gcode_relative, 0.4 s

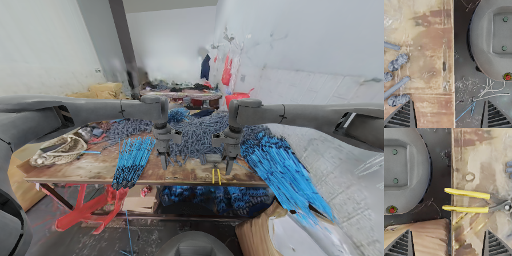R 453 -152 170, 0 0 -100, 100 0 0, 89. L 473 177 170, 0 0 -100, -100 0 0, 89. Base. Camera 42 28 662, 85 2 -52, 2 -100 1

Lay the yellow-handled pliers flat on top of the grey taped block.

T1 G91 G1 X0.0 Y0.0 Z0.0 A0.0 B0.0 C0.0 S90.2
T2 G91 G1 X0.0 Y0.0 Z0.0 A0.0 B0.0 C0.0 S89.6
M100 (base) 20.0 -1.0 0.0
